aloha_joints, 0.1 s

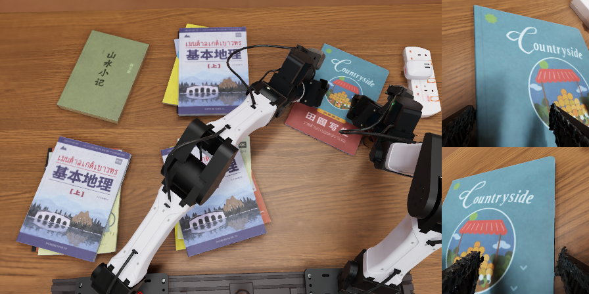R joints -17 112 41 31 -11 19, 431 -352 26, 80 -5 -60, -32 -88 -36, 63. L joints -42 154 122 -6 11 -18, 497 -224 25, 44 -66 -61, -58 -73 37, 63. Camera 32 35 897, 32 -1 -95, -3 -100 0
[-0.729, 2.691, 2.131, -0.113, 0.201, -0.311, 0.70, -0.301, 1.959, 0.708, 0.547, -0.198, 0.324, 0.71]

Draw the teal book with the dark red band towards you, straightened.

[-0.767, 2.632, 2.048, -0.062, 0.253, -0.364, 0.69, -0.300, 1.930, 0.699, 0.530, -0.366, 0.300, 0.70]
